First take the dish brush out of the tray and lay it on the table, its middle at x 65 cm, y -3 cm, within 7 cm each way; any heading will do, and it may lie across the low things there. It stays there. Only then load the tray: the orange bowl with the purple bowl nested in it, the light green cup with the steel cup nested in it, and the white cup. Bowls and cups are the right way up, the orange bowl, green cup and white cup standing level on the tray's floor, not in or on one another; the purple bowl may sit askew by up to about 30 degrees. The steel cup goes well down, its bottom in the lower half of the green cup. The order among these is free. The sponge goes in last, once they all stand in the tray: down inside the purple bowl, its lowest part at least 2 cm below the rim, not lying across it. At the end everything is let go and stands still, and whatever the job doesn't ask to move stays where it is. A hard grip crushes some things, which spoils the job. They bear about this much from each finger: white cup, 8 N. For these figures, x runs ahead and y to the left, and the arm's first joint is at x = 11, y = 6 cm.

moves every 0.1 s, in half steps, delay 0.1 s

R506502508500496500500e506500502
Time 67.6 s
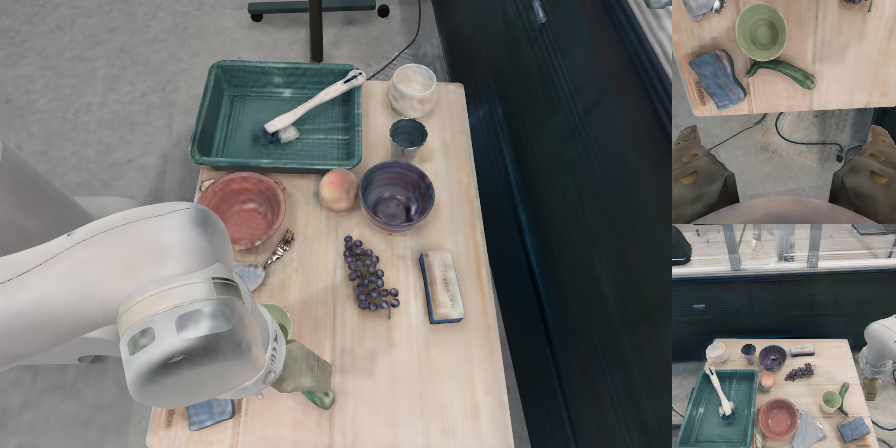C563 R476638266507600497400507506159e385536258

R521508531500484500500e524500509
R540518565498468500500e551500518
R557528602496454500500e577500532
R568534636496440500500e598500547
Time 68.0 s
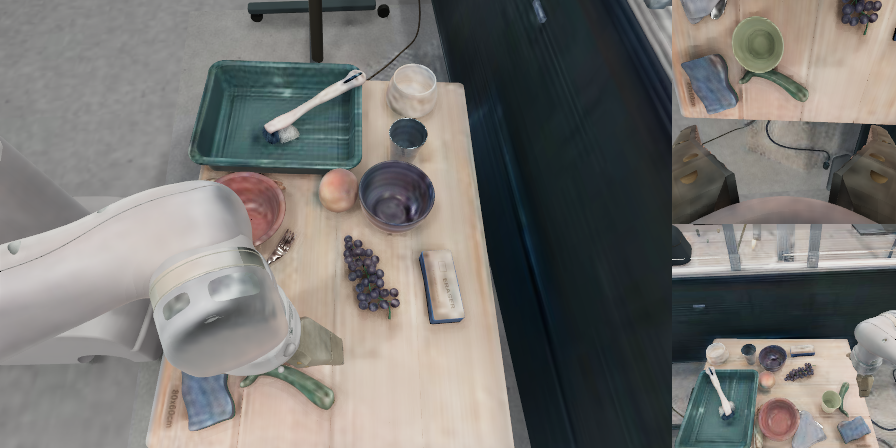C563 R483641277508600497401508487159e393536262

R573542666496428500500e614500562
R568546692496418500500e623500580
R559550714494410500500e627502598
R544550731494408500500e626502614
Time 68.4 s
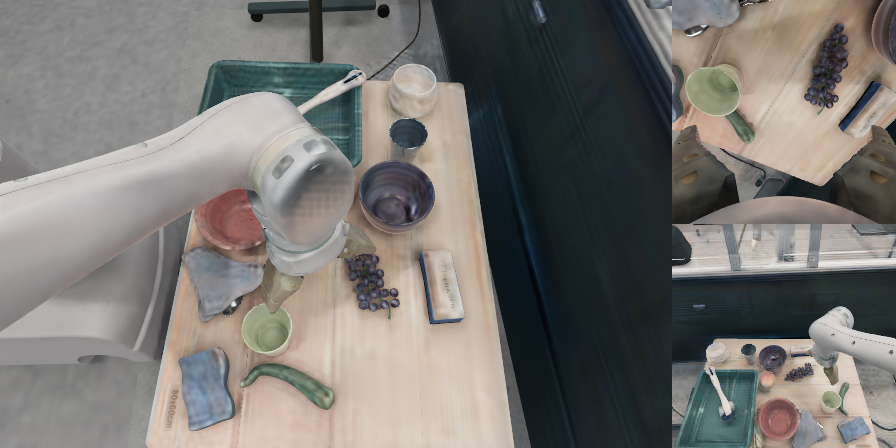C563 R496649311510599499423507436159e414535276

R526552739494404500500e618502630
R506550740494404498500e607500641
R486548737494406498500e591500647
R467546725494408498500e577500650
